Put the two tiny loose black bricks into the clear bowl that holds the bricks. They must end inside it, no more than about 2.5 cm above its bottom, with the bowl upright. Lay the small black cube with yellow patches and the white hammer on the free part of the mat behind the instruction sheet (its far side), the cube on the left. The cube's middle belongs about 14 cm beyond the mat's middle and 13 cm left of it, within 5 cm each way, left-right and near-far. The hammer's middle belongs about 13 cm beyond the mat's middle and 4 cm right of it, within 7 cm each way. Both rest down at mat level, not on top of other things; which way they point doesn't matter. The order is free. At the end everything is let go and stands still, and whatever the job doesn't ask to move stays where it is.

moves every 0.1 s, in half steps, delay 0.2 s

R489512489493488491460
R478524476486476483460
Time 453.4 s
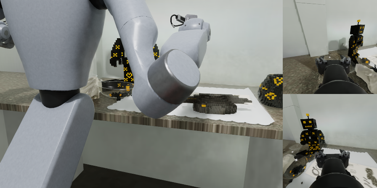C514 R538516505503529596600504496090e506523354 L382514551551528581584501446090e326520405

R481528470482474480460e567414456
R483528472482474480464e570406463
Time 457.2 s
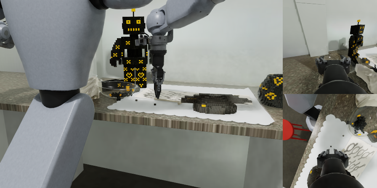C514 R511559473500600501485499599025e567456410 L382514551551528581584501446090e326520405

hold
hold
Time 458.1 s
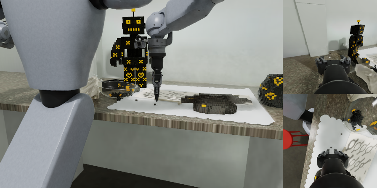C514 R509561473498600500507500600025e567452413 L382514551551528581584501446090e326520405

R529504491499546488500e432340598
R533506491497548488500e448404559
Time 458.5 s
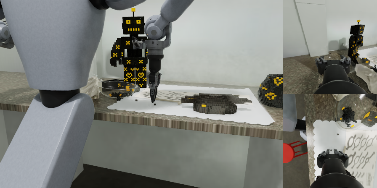C514 R508563474499600501534499594025e558427429 L382514551551528581584501446090e326520405

R499512494498510500500e486484525
R500506496e477474530
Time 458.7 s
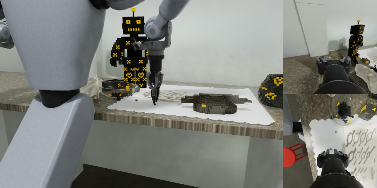C514 R509564473500600501542499591025e556424432 L382514551551528581584501446090e326520405

R504506500
R502506502
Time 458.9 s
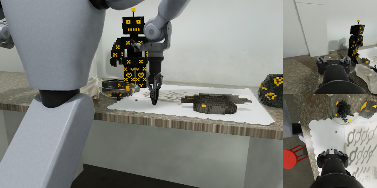C514 R509565473500600500545500590025e555422435 L382514551551528581584501446090e326520405

R500508500e473474530
R498506500e464466539
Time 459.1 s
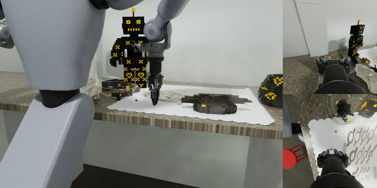C514 R509565473501600500545499590025e553421437 L382514551551528581584501446090e326520405

R500500500
hold
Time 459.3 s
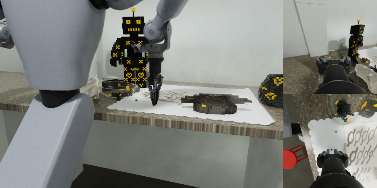C514 R509566473501600500545499589024e551419439 L382514551551528581584501446090e326520405

hold
hold
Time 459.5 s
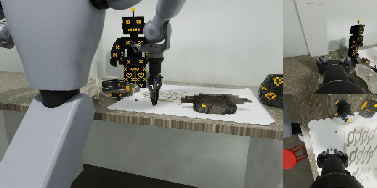C514 R509566473501600500545499590024e549417441 L382514551551528581584501446090e326520405

R502502500
R502504498
R502504498500500500476e469476529
R502504498500500500476e458468538
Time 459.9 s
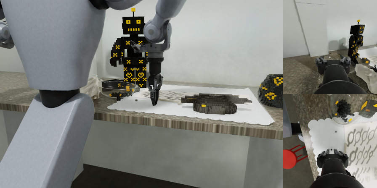C514 R509566473501600500545499590024e549416442 L382514551551528581584501446090e326520405

R508504501500498498486
R506500499500500498495
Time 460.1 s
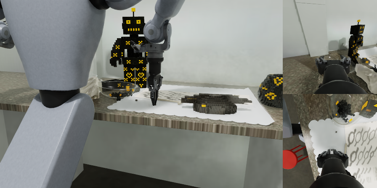C514 R508566473500600501544499590006e545414445 L382514551551528581584501446090e326520405

R502488500500502500495e464470517
R500476502500500500495e452456513
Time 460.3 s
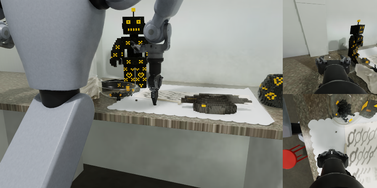C514 R509566473501600501544499590006e543412447 L382514551551528581584501446090e326520405

R491460511
R478450516
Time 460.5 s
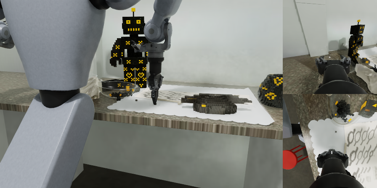C514 R509564474501600501545499590006e540408447 L382514551551528581584501446090e326520405

R483466514e468468497
R491488507e479484506
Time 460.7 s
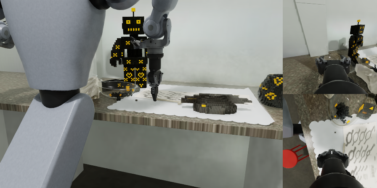C514 R508560474501600500545500589006e537405447 L382514551551528581584501446090e326520405

hold
hold
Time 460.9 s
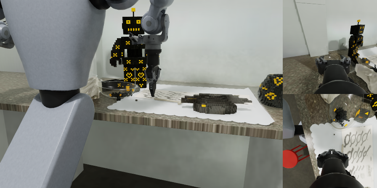C514 R506557476501600501544499590006e534402446 L382514551551528581584501446090e326520405

hold
R474480520500494500495
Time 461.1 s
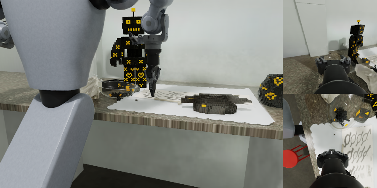C514 R506557476501600501544499590006e533402446 L382514551551528581584501446090e326520405

R448458539500488500495
R439458552502484500495e435466528
R443470551502484500495e434472534
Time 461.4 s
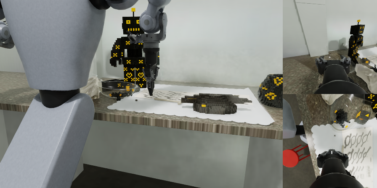C514 R503555477501600500542500591006e531400447 L382514551551528581584501446090e326520405

R449478547500484500495
R445486549502484500495
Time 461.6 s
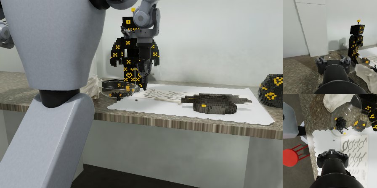C514 R495550483501600500536500593006e524397451 L382514551551528581584501446090e326520405

R443494549502482500495
R441496546500482502495
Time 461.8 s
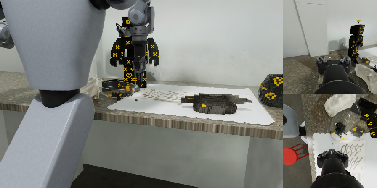C514 R492549486501600500532500595006e520396453 L382514551551528581584501446090e326520405

R441498548500482502495
R441502548500482500495
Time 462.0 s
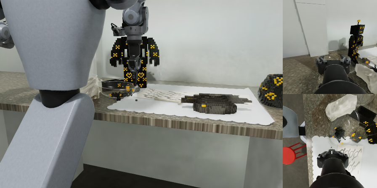C514 R486549491500600500526499597006e516396457 L382514551551528581584501446090e326520405

R441504546500482500495
R441504546502484500495e488528539
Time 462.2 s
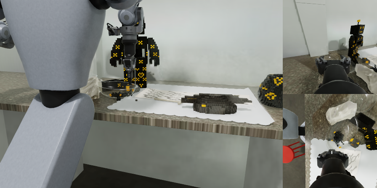C514 R480548495500600500520500598006e513397461 L382514551551528581584501446090e326520405

R439506548502484502495e496534540
R437506546500484504495
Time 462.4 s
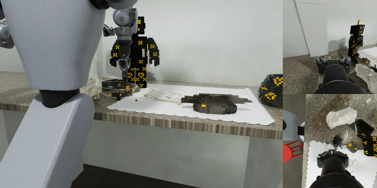C514 R473549501501600501512499599006e509400466 L382514551551528581584501446090e326520405

R443514547500484500495
R443524545500484500495
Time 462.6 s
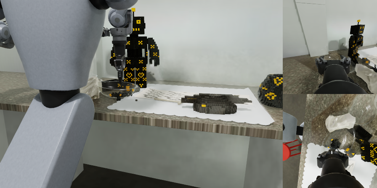C514 R467550505500600500507500600006e507403470 L382514551551528581584501446090e326520405

R446528539500484502496e494550546
R456536534500488502495e510558545
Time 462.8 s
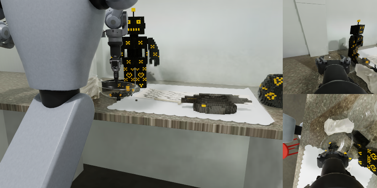C514 R462552510501600500501500600006e504406475 L382514551551528581584501446090e326520405

R459544526500490502496
R472542517500490502495
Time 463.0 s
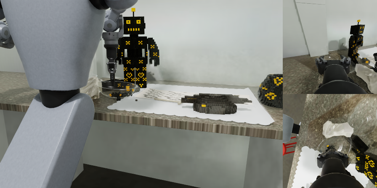C514 R459554512501600501497499600006e503410478 L382514551551528581584501446090e326520405

R481534512500492502496e508544525
R491526509e518540518
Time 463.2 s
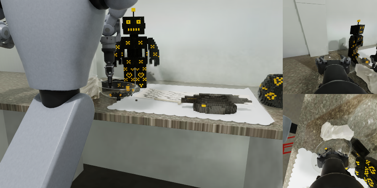C514 R455559514500600500493500600006e503415482 L382514551551528581584501446090e326520405

R488520503
R492510501500498502515
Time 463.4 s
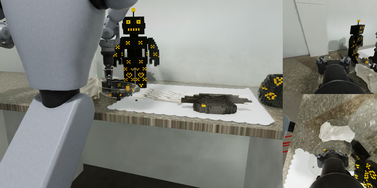C514 R455562516500600501491499600006e503419484 L382514551551528581584501446090e326520405

R496504502500498500515
R500476498500500500511e519494490
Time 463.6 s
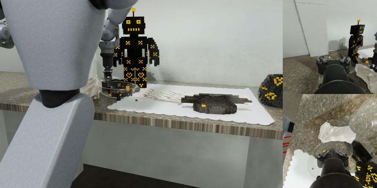C514 R454564516500600500490500600007e504421485 L382514551551528581584501446090e326520405

R507452495e526478476
R522426482
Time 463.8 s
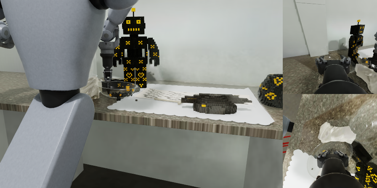C514 R454563516500600500490500600018e504421485 L382514551551528581584501446090e326520405

R537412469
R526442478
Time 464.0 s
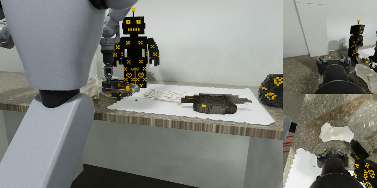C514 R455558515500600500491500600019e508417482 L382514551551528581584501446090e326520405

R505482492
R497500494
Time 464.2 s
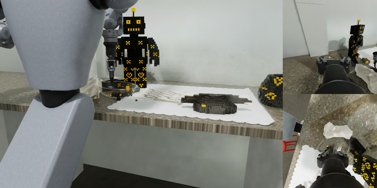C514 R459550512500600501491499600019e511412477 L382514551551528581584501446090e326520405

hold
hold
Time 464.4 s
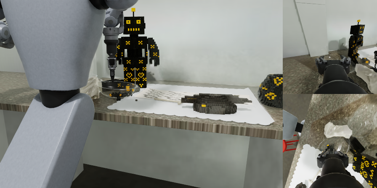C514 R460548512500600501491499600019e512410475 L382514551551528581584501446090e326520405

hold
hold
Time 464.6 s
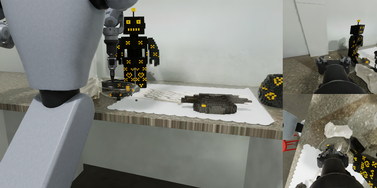C514 R459548511500600500490500600019e513410474 L382514551551528581584501446090e326520405

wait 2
R522496482502510502500
R546494464502520504500
R561492454500528504500
R561492454500530504500e536468445
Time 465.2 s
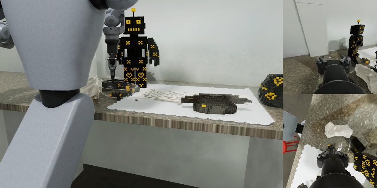C514 R462548509498600501495499600019e515410473 L382514551551528581584501446090e326520405

R546494466502522502500e504460456
R549494467502524502500
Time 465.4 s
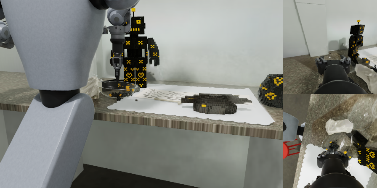C514 R469547504496600501509499600019e521407466 L382514551551528581584501446090e326520405

R556492459502532504500
R543496468500524502500e506472458
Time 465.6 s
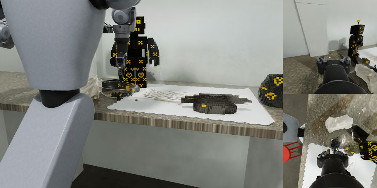C514 R472546502495600503514498599019e523405462 L382514551551528581584501446090e326520405

R537496467500522502500e492464461
R556492465502530502500
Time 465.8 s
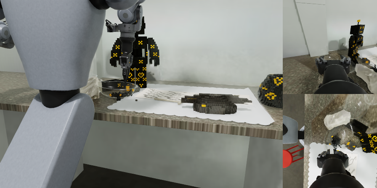C514 R477545498494600503525498597019e527403457 L382514551551528581584501446090e326520405

R541496470502522504500
R539498470502522504500e496474461
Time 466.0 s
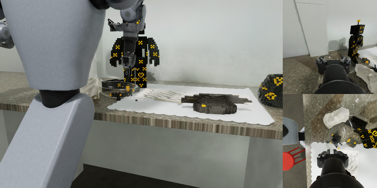C514 R481545495493600504533498594019e526400453 L382514551551528581584501446090e326520405

R550498463502530504500e493468449
R547500468500522500500
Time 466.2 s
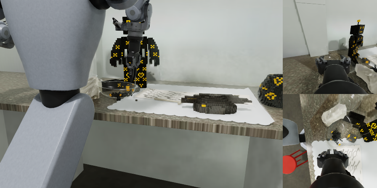C514 R485544492490599506543499590019e529398446 L382514551551528581584501446090e326520405

R522530484500522502500
R508552497502526504500e506524537
